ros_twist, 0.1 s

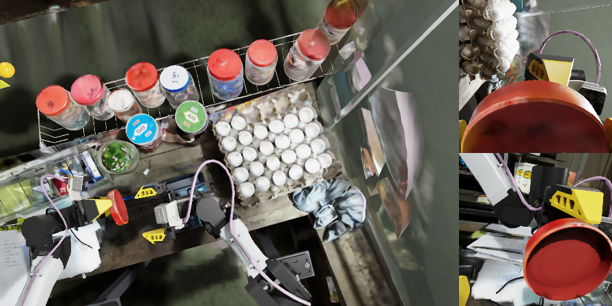R 290 10 259, 4 100 7, 99 -5 12, 94. L 339 84 242, 8 -100 0, 2 0 100, 90. Camera 350 -231 1235, 4 -1 -100, -24 -97 0

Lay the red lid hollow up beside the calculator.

right_twist: {linear: {x: 0.000, y: 0.019, z: 0.020}, angular: {x: 0.00, y: -0.02, z: 0.20}}
right_gripper: {position: 0.094}
left_twist: {linear: {x: -0.003, y: -0.019, z: 0.000}, angular: {x: 0.00, y: 0.00, z: 0.00}}
left_gripper: {position: 0.049}
